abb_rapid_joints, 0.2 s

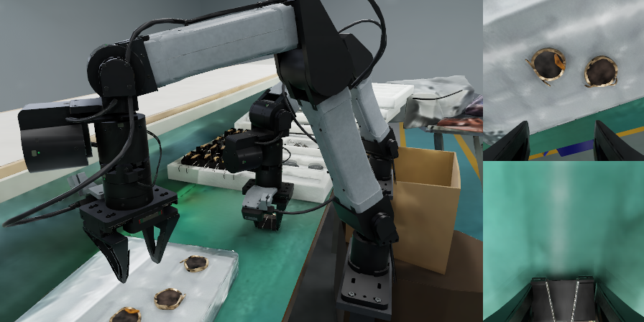R joints 57 126 91 -55 0 -36, 219 116 13, 0 0 -100, 100 6 0, 45. L joints 43 116 103 -78 0 63, 281 493 131, -1 0 -100, -33 -94 1, 50. Camera 1 836 411, 34 -88 -32, -93 -36 -1
T_ROB_R: MoveAbsJ [57.3,125.6,91.1,-55.5,0.0,-35.7], vmax, fine, tool0;
T_ROB_R: g_MoveTo 45.5;
T_ROB_L: MoveAbsJ [43.0,115.8,103.2,-78.0,-0.3,62.5], vmax, fine, tool0;
T_ROB_L: g_MoveTo 50.4;

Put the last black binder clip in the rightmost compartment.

T_ROB_R: MoveAbsJ [57.4,125.8,90.5,-55.3,0.2,-35.6], vmax, fine, tool0;
T_ROB_R: g_MoveTo 36.8;
T_ROB_L: g_MoveTo 49.6;
